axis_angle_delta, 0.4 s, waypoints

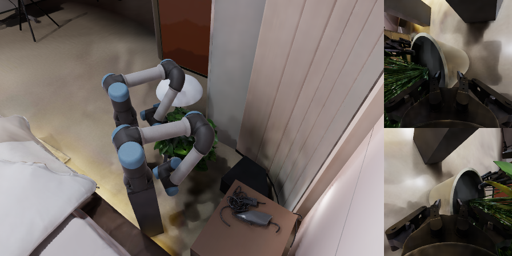R 256 80 179, 4 66 -75, 37 69 62, 43. L 282 300 176, 9 -61 -79, -19 76 -62, 43. Camera 45 -1008 1660, 22 66 -72, 95 -32 0

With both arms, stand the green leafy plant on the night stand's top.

right position: 0.0 0.0 -0.1; rotation: -0.53 -0.82 0.20 0.1; gripper: 3.9
left position: 0.0 0.0 -0.2; gripper: 3.9
